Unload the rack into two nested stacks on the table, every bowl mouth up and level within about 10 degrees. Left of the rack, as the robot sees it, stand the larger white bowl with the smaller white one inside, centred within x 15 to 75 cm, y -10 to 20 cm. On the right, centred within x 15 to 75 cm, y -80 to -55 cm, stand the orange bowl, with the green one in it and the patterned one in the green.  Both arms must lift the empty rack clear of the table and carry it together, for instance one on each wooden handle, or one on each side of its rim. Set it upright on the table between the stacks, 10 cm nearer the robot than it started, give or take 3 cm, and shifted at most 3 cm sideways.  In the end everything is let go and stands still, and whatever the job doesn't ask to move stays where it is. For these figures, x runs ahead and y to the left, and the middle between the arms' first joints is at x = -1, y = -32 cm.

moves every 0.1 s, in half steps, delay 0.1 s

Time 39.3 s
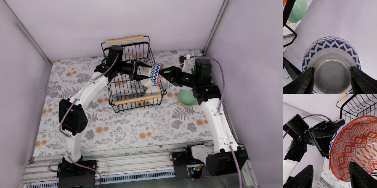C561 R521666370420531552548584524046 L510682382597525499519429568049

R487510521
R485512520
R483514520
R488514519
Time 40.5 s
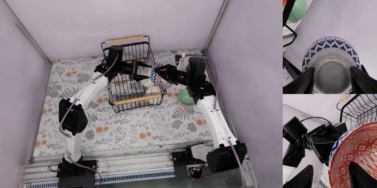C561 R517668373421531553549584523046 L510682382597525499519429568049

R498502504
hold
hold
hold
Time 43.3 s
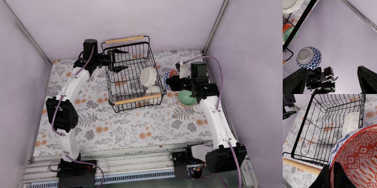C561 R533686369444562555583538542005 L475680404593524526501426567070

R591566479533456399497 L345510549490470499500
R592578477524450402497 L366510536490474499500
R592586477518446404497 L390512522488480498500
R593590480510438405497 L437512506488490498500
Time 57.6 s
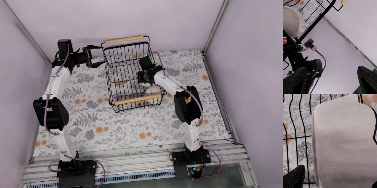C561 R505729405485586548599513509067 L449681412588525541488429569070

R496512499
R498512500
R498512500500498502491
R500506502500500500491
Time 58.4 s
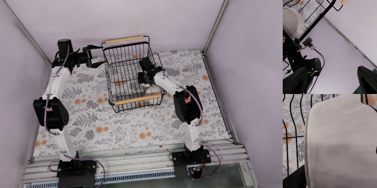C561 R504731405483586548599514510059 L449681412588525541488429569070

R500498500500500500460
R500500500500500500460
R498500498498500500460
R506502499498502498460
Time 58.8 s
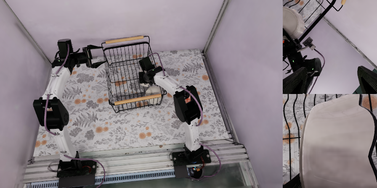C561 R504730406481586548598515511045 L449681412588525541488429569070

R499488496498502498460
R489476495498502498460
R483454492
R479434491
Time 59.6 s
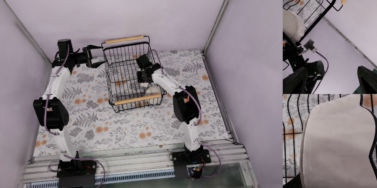C561 R501726402485589543598509517045 L449681412588525541488429569070

R456372466547416460490
R455354460556406457490
R459348459558406455490
R463356459560406455490
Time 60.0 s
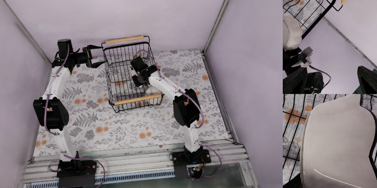C561 R494718396483586548582485556045 L449681412588525541488429569070

R462362463561408451490 L499500476507502511476
R462368463563406449490 L496498451513506522476
R456364464565406448490 L494496404521516541484
R455360460567406448490 L488500369527522556500
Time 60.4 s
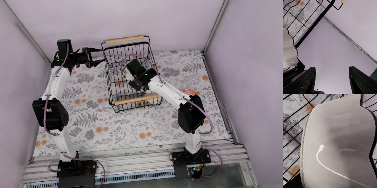C561 R489708388479581554541457580045 L449679408587528540495423564046

R455354460571408449490 L485512347528532566500
R455352458573410449490 L484526337525540572500
R457352458575412447490 L484544339519550571500
R457352460575414447490 L484546343516556568500
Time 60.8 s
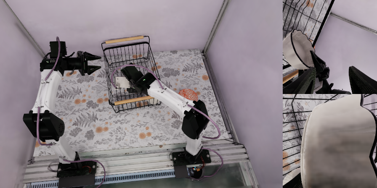C561 R481697380473574562480433571045 L447674385581548533532416543046

R460358463573422451490 L487540363511554556500
R464360465570430454490 L489534380504548545500
R469364472565442466490 L495526413500534530500
R475364477560452475490 L499522441496522520500
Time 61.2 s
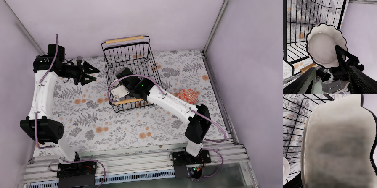C561 R476692374469570565442432545045 L445676373577560522554421529046

R483372490547470492490 L501520464492514513500
R490380499537484507490 L501516476493508509500
R496386503530494516490 L502514482493506507500
R498390504526498521490 L504516484491504505500
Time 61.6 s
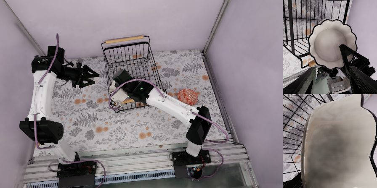C561 R475689372468568566428437529045 L444676370575563519558423526046

R496392503525500523490 L503516488491502505500
R496392503523500525490 L503512492492502503500
R496398503523502525490 L502510496
R496420501518500520490 L500506500
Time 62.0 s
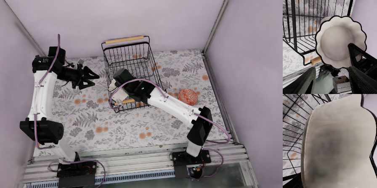C561 R475681372464561570431432525045 L444678367574565516560425528046

R494460501509500511490 L501504504
R494502501 L501504506
R492528503495500495490 L501504506
R494534503493500493490 L501504506
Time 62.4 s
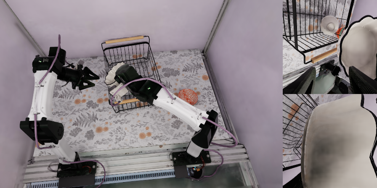C561 R475671372460553575437425520045 L444678367574565516560425528046

R494534503495500493490 L499502506
R494532501495500493490
R496526501495500495490
R500520500
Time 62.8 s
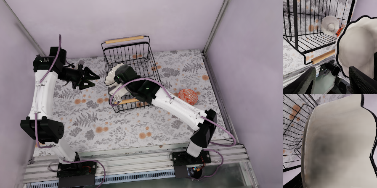C561 R474674373461555574436426521045 L444678368574565515560425529046

R502514498
R502510498
R502508498
R502506498
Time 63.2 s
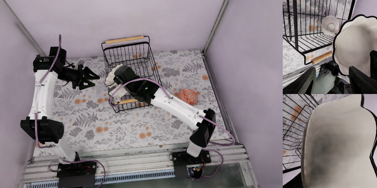C561 R474675373461556574435427521045 L444678368574565515560425529046

R502504498
R502504498
hold
hold
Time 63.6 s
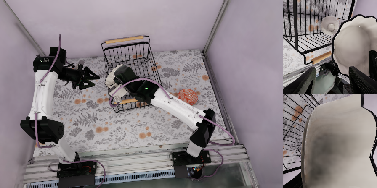C561 R474675373461556573435427522045 L444678368574565515560425529046

L521512507500502502500
L539524511498504504500
L539526511498504504500
L537536511493502505500
L527542513491500507500
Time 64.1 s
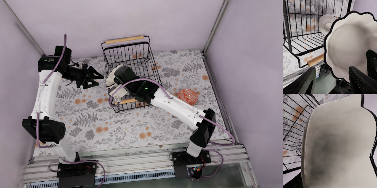C561 R474676373462556573435427522045 L451679368575565514561425524046

L522546515489498507500
L517540512489498507500
L515538508491498505500
L511534505493496505500
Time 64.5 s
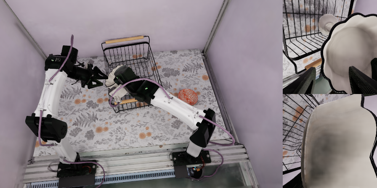C561 R474676373461556573435427522045 L454682370574566512563426525046

L510534503493496505500
L512532503494496503500
L508524501496498503500
L508522501
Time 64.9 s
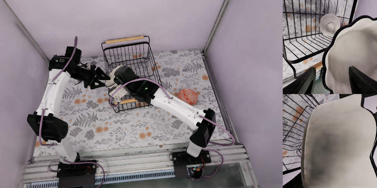C561 R474676373461556573435427522045 L456685371573567511563427526046

L508522499
L506522499496496503500
L502520498496496503500
L498514498
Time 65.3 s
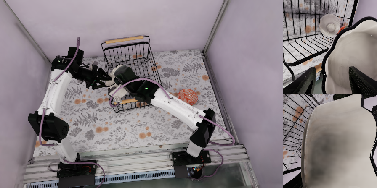C561 R474676373461556573435427522045 L458687372573567511563427527046

L497510496
L497510494
L497510494
L497504494
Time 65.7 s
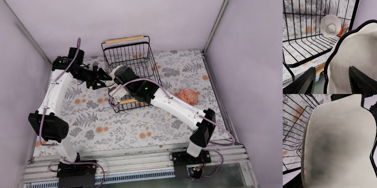C561 R474676373461556573435427522045 L457689372573568511563428528046

L499498494
L499494496
L501492496
L500494498
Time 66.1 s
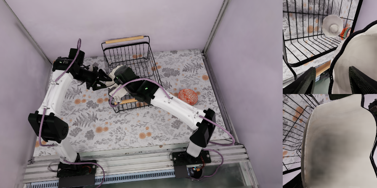C561 R474676373461556573435427522045 L457688371572568511564428529046

hold
hold
hold
L500500500500502500460
L500500500500502500460
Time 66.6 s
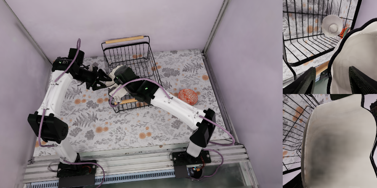C561 R474676373461556573435427522045 L457688371572568511564428529031

L500500500500500500470
L504498501500502498494
L502498500500502498494
L502498500500502498495
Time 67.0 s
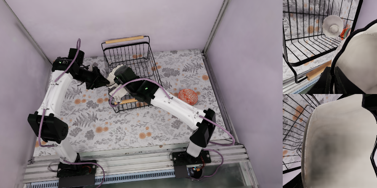C561 R474676373462556573435427522044 L457688371571569512564429529006

hold
hold
R500498498500500500532
R500498498500500500532
R511484479500500500530
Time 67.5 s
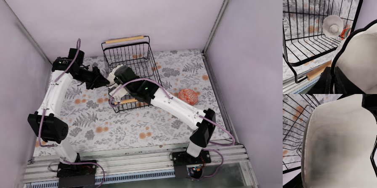C561 R474674373461555574436426521074 L457689371571569511564429529006

R521476460 L504496502
R531474447494500497500 L473508503511502505495
R538476440490502497500 L443522501519504512495
R539508479475504503500 L396542497531508528495
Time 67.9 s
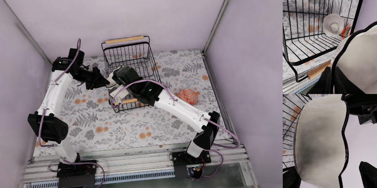C561 R477669366458554573438424521075 L455691370571570510566429525006

R538540519461508509500 L354554494541508541495
R543586556438512508500 L324550492550516551495
R553626577423514506500 L316544489553522555495
R550656567407512500500 L318552487549530559495
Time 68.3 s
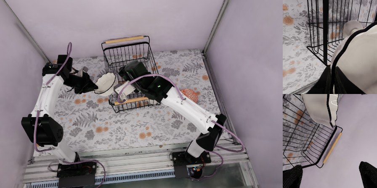C561 R484669374457560567448423536075 L433698370558579519578439513006

R551674545398510497500 L321572483541534562495
R551670514390512496500 L329594480529536558495
R555660495385514498500 L335608481523536555495
R558658473379520497500 L371622488516532546495
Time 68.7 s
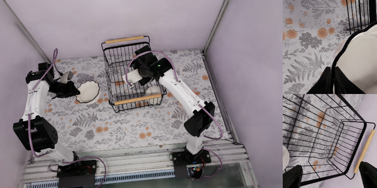C561 R493688387460582542454443568075 L407711367541588525591460494006

R562662457373524498500 L402634496513526538495
R558658443377526499500 L447630505507518525495
R551646430383526499500 L472618513506510517495
R535620428407520498500 L482576514505504511495
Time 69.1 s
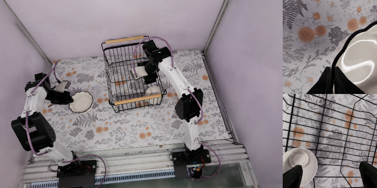C561 R502709389462592505466481592075 L398729366532592524594471482006

R521594430427514501500 L484540512505500509495
R510560441450508500500 L489516507503498506495
R507546446460504499500 L492514499
R508534457468502498500 L495514493498496504495
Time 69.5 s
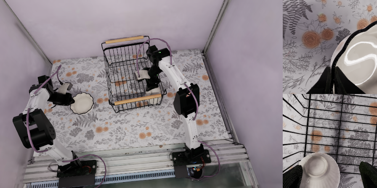C561 R503717385461591491471497596075 L397732369531591527594475479006

R509532459468502496500 L495514489496496503495
R509532461470502496500 L498514488496496501495
R509530463470502496500 L497510490496496501495
R510530465472500495500 L499504494
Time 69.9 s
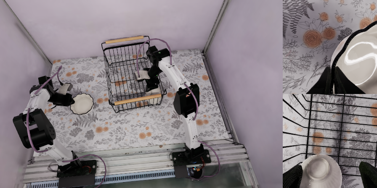C561 R503717384459591488472500596075 L396734367529592526595475480006

R512528469476500495500
R509518477484500496500 L500496500
R506502485492500497500 L500496500
R503494492
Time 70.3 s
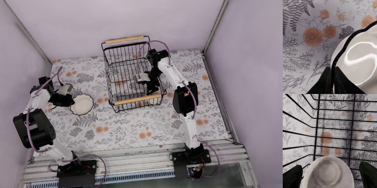C561 R504722380461590479473511596075 L396735367529592526595476481006

R500492498 L500496500
R498492502 L500496500
R498492504 L500496500
R497494506 L500496500
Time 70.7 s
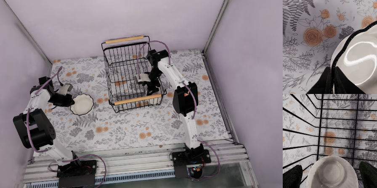C561 R504721380462590478473512595075 L396735367529592526595476481006

R497494506 L500496500
R497494506
R497494506
R497494506
R499496504
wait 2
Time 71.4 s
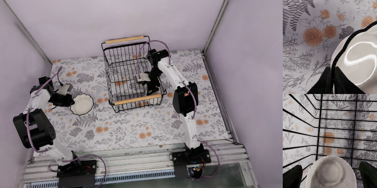C561 R504721380462590479473511596075 L396734367529592526595476481006

hold
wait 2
R508518503501498506495 L500514500
R514536502500498512495 L500528500
R518552498500498516500 L500540500
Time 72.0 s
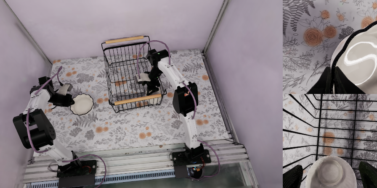C561 R505723380461590478472512595071 L396735367529592526595476481006

R520548503501498520500 L500548502
R507532507508498519500 L497548506
R493518507510496517500 L497548508
R485508504508496513500 L497546508
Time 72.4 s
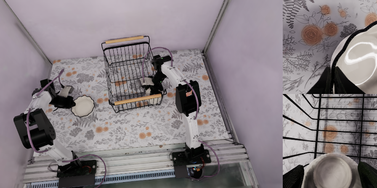C561 R508732380457587477473512596071 L396739366528592527595476481006

R488504498505496509500 L497546506
R490500497503496508500 L497544506
R495498495503498506500 L498540504
R497498496503498506500 L498534504
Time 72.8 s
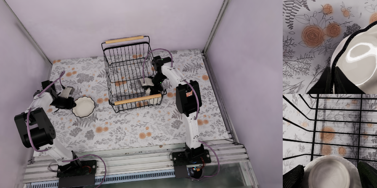C561 R507733380455587477472511596071 L396742367528592527595477481006

R496498498503498504500 L500530502
R496496498 L500526500
R496496498 L500526500
R498498498502498502460 L500528498494500497519
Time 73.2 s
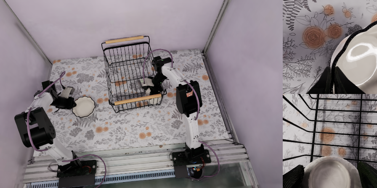C561 R507733380455586478472509596071 L396742367528592528595477481006

R498498498500498502460 L500528498494500497519
R502504498500498500460 L495502491496500498516
R506512497497500496460 L490472483
R498500500496500501460 L505436476507500507522
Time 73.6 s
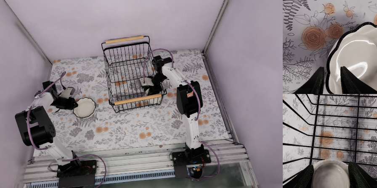C561 R506731380452585479471507595045 L396744367529592527595476481024

R488486502495500509460 L520408472517500512522
R479472507494500517490 L556374471536500521514
R468458510491500523490 L587366467549496524500
R460452511491500521490 L609370465558492519500
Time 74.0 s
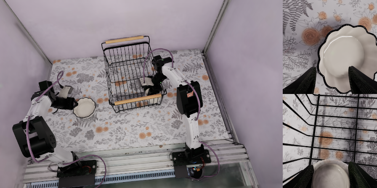C561 R505730381451585480470505595045 L403728362525588540596484477045

R453452506490500517490 L606370475567486513500
R451448508491506507490 L590372487571480499500
R457448509492514497490 L583376494570476489500
R459426521489534505490 L583374498570476473500
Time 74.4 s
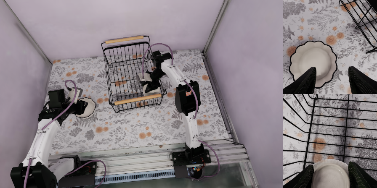C561 R501723385447583482471502596045 L423709355525570567596493472045

R468410532484554512490 L585368499572478459500
R469392534472574527490 L581366500569480446500
R458368529466584542490 L576362502566482440500
R444352511459586553490 L559374510556482443500
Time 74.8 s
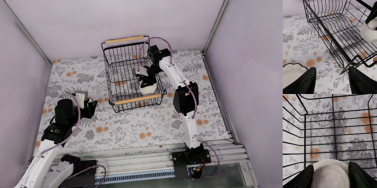C561 R496715389442581489496510599045 L440694351537541583593482468045

R432334495454582561490 L543388511547484445500
R416336475442574563490 L514416516533482460500
R406348464427568563490 L494444517523482475500
R397376451412558557490 L486460516516484486500
